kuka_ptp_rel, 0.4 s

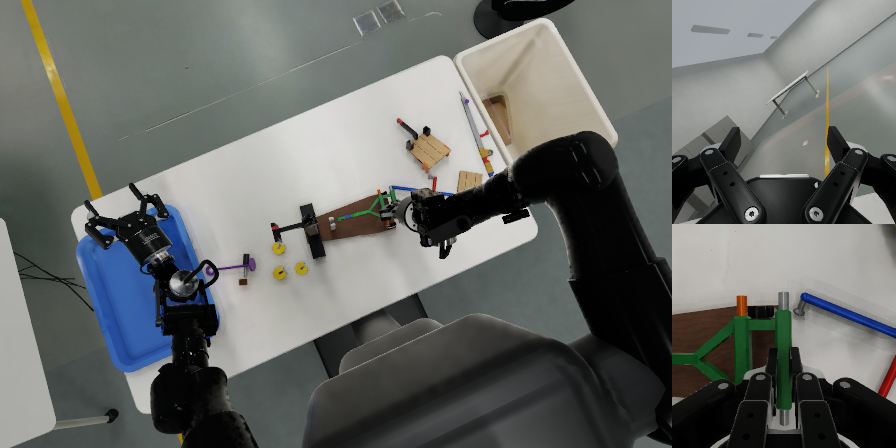R joints 80 -5 -51 88 -8 -26 -23, 328 -149 72, 34 2 -94, -9 -99 -5, 12. L joints -31 9 -54 -22 -11 -32 -37, 539 455 228, 94 30 13, 32 -72 -62, 88. Camera 235 51 926, 11 -4 -99, -33 -94 0

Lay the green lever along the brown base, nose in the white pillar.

R: PTP_REL {A1 -0.10, A2 -0.01, A3 0.10, A4 -0.13, A5 -0.11, A6 0.06, A7 -0.10}
R: GRIP(0.0)
